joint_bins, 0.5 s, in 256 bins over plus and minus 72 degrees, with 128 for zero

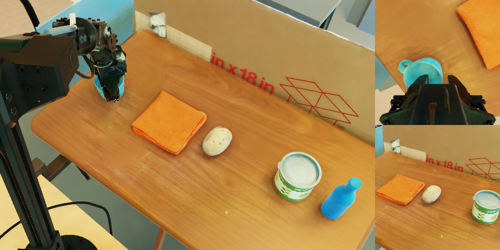R joints 34 16 19 4 46 61, 278 200 43, 9 13 -99, -48 -86 -16, 28. Camera 16 -184 564, 45 34 -83, 60 -80 0

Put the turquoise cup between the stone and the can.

129 128 129 127 126 129 0
